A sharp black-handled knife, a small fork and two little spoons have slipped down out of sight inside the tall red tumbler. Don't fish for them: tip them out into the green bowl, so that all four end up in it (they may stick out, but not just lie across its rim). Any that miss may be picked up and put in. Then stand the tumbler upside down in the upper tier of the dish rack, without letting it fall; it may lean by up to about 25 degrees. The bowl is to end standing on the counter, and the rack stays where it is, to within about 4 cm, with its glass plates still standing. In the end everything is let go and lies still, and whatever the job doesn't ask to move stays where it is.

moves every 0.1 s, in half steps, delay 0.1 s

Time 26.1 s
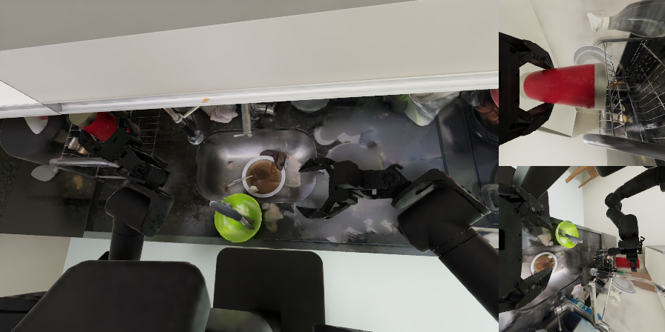C569 R495675288416553511512499599094e583614206 L365630337424494565435507424076e381661221

L436490541494472508490
L442494539496474506490
L438498537496476502490
L438500539496478502490e491474562
L455496526498486502490e482478545
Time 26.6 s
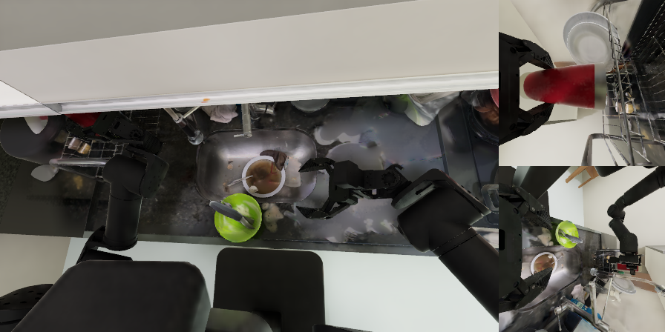C569 R495675288416553511512499599094e583614206 L349630346411494546454500411076e379657237

L457494526
L449504528
L443522523
L453534516
L474528509
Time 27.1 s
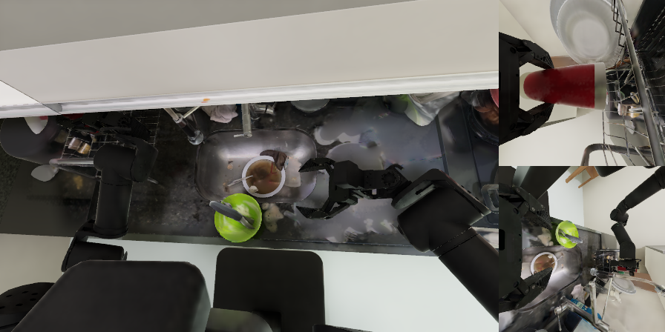C569 R495675288416553511512499599094e583614206 L337633352410493542458500409076e375653243

L488530503
L496532502
L498538502e492498498
L500530502e490496500
L498516502
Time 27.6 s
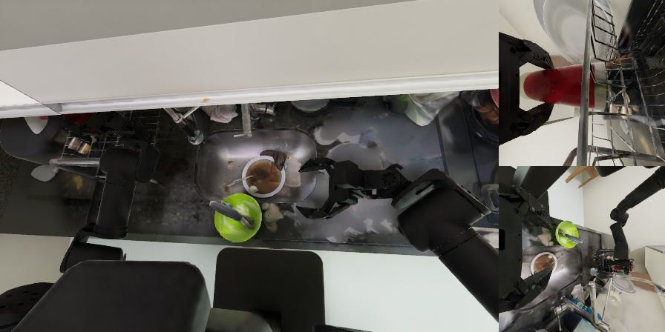C569 R495675288416553511512499599094e583614206 L334641353409493542458500409076e375654242

L500512502
L500514502
L502516502
L502518500
L502516500
